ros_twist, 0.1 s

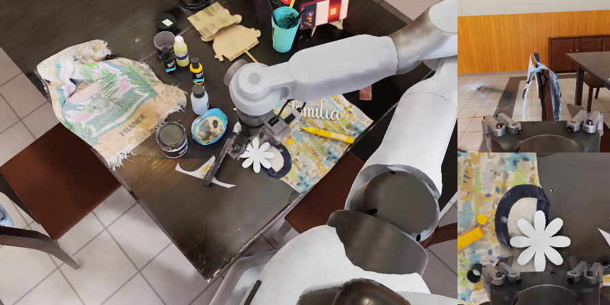R 282 -327 11, 0 0 -100, 23 97 0, 89. L 538 329 180, 93 -27 -25, -28 -96 0, 90. Camera 137 9 876, 20 -32 -93, -85 -52 0

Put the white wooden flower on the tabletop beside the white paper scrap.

right_twist: {linear: {x: 0.002, y: -0.002, z: -0.018}, angular: {x: 0.00, y: 0.00, z: 0.00}}
right_gripper: {position: 0.090}
left_twist: {linear: {x: 0.000, y: 0.000, z: 0.000}, angular: {x: 0.00, y: 0.00, z: 0.00}}
left_gripper: {position: 0.090}
